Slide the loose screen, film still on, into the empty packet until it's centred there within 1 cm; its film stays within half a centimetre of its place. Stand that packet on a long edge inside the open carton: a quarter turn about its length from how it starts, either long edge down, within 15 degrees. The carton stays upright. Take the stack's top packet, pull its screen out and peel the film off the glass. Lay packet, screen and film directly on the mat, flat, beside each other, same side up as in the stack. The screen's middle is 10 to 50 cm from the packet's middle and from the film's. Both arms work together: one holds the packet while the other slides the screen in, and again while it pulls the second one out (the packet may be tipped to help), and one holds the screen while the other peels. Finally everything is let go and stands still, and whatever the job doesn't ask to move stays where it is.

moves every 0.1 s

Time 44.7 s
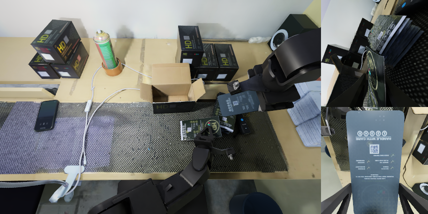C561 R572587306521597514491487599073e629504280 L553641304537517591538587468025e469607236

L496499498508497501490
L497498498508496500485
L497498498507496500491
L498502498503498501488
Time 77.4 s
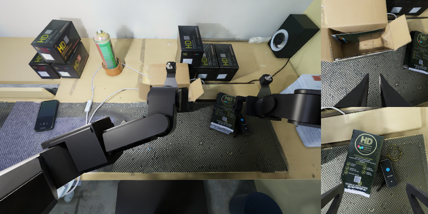C561 R585620315509590543599498484099e634536270 L513607316524583551597479488018e438591273

R480514507500509501500 L475496475501490497507e484500493
R473517507499508502500 L473496474501492499500
R478511505499505503500 L485498480499495498500
R483507506500504502500e489523502 L488501482500497499506e495516471
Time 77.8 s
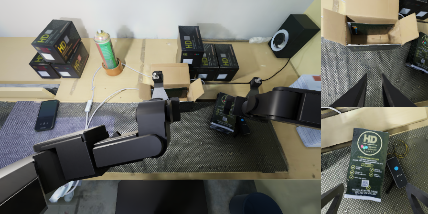C561 R580625317514590541596498473099e629546274 L506606308520581555597477497024e436593268

R488507504500505501500e490523500 L485499486501495499506e501531442
R481510503500504503500 L485503481496493497500
R482507502499503503500 L490500484497493495500e518529433
R487504504500503501500 L493496490498493494500e509511468
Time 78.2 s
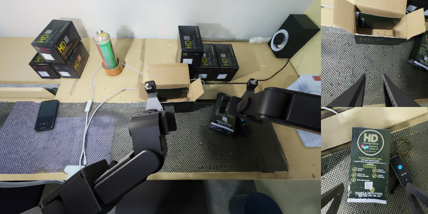C561 R577627318516590540594498467099e627552273 L503607301519582554597475505028e441605243

R488504503 L489492500503497500500
R487505501499501502500 L488495498501496499500
R489504501499502502500 L491499494500497499500
R489504503500502502500 L490499494500497499500
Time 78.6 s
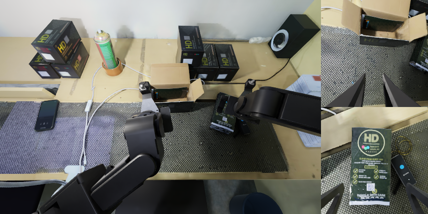C561 R576629318517590539593498464099e625555273 L500606300517581556596474508028e441606239

R487504502500502502500 L492497495501497499500e507505475
R489503501 L493497498e508505477
R490501501 L498500495498498498500
R492500501 L499497501
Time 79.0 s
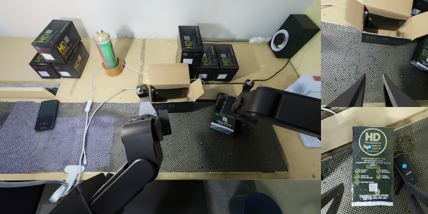C561 R575629318518590539593498462099e624557274 L498607298516581556596474510028e443607233

R492500501 L498495503
R492500501 L497495504
R494500501 L497495504
R497500500 L497496503
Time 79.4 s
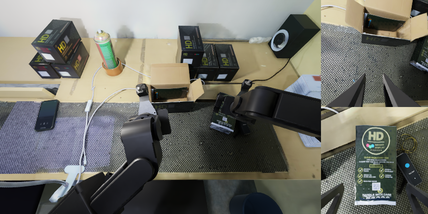C561 R573629318517591539593499463099e623558274 L498606299516581556596474509028e443607233

L498498501
hold
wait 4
R499505499
R499510498
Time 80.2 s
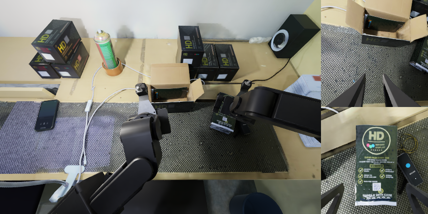C561 R573631318516591539593499463099e623558274 L498606299516581557596474510028e443607233

R500512497
R501507498
R502505499
R501506500
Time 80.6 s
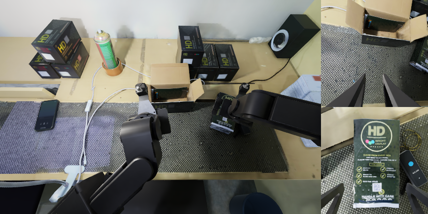C561 R573634317516591538593500462099e622560273 L498606299516581557596474510028e443607233

R501508499500501499500
R501509498e498508495
R500507498
R500504499
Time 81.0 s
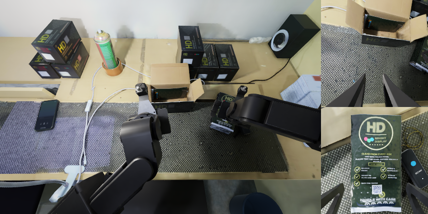C561 R573637317517591538592499462099e622563272 L498606299516581557596474510028e443607233

hold
R501499501
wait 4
R501502501
R501505501
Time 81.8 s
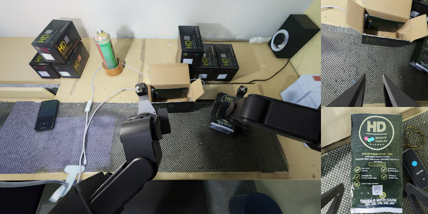C561 R573637317517591539592499462099e621563272 L498606299516581557596474510028e443607233

R503508500
R503507499
R501506498
R500505498
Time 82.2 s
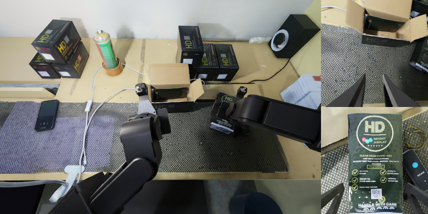C561 R573639318517591539592499461099e621563272 L498606299516581557596474510028e443607233

R499506497
R500507497
R500505498
R501504498
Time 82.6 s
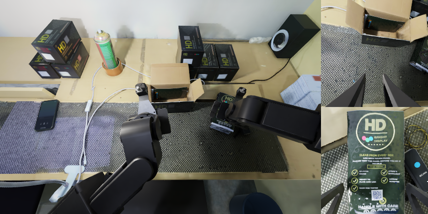C561 R573640318517591538592500461099e621564272 L498606299516581557596474510028e443607233

R500503497
R500503497
R500503497
R500502497
R501502498
hold
hold
R500501498
hold
R500501498
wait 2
R500501499
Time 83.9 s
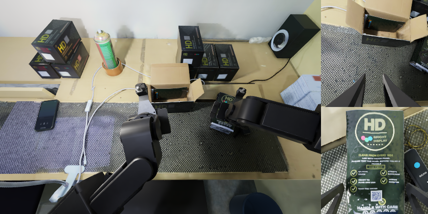C561 R573640318517591538592499461099e621564272 L498606299516581557596474510028e443607233

R500501500
R500501500500500500495
R500501500500500501495
R499500500500500501495
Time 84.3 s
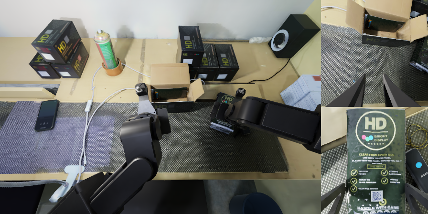C561 R573641318516591539592500461094e621564271 L498606299516581557596474510028e443607233

R501500500500500500495
R501499500500500500495
R501499500500500500495
R501499500501500500495
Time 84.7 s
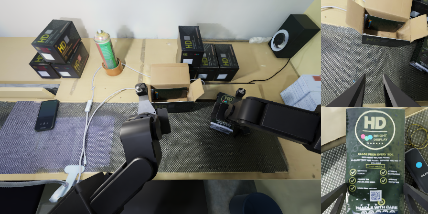C561 R573641318516591539592500461089e621564271 L498606299516581557596474510028e443607233

R501499500501500500495
R501499500500500500495
R501499500500500500507
hold
